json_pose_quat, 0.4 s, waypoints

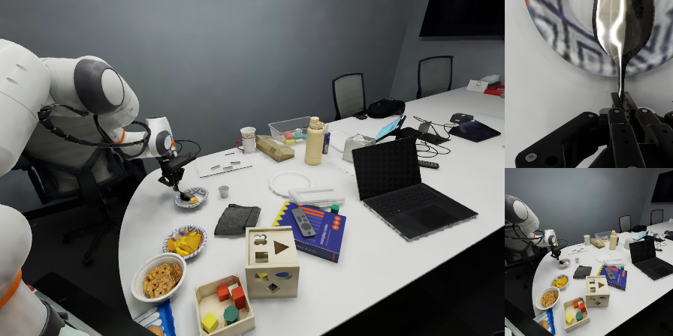R 630 292 45, -1 -1 -100, -98 18 0, 7. Camera 23 -415 646, 77 38 -51, 42 -91 -5
{"arm": {"position": [0.630, 0.292, 0.045], "rotation": [0.006, 0.640, -0.768, 0.002], "gripper": 0.007}}

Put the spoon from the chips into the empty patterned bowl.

{"arm": {"position": [0.629, 0.289, 0.046], "rotation": [0.000, 0.640, -0.768, -0.003], "gripper": 0.000}}
